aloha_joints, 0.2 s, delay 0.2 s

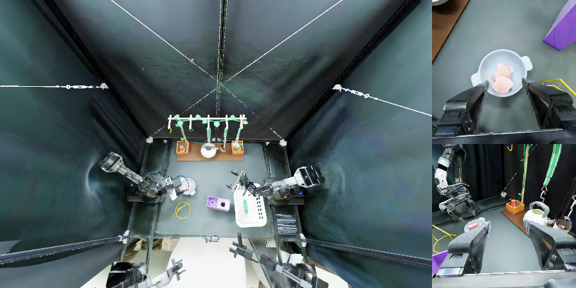R joints 12 -11 51 59 -53 -40, 55 -56 254, 49 87 -8, 87 -50 -2, 60. L joints -29 -37 69 51 44 -90, 2 243 106, 27 -60 -75, -90 -44 2, 59. Camera -217 19 1254, 44 -1 -90, 2 -100 2
[-0.514, -0.643, 1.207, 0.894, 0.762, -1.575, 0.99, 0.211, -0.192, 0.890, 1.024, -0.928, -0.692, 0.99]

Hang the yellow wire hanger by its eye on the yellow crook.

[-1.041, -0.457, 0.946, 0.929, 1.316, -1.988, 0.57, 0.209, -0.164, 0.901, 1.018, -0.933, -0.696, 1.00]
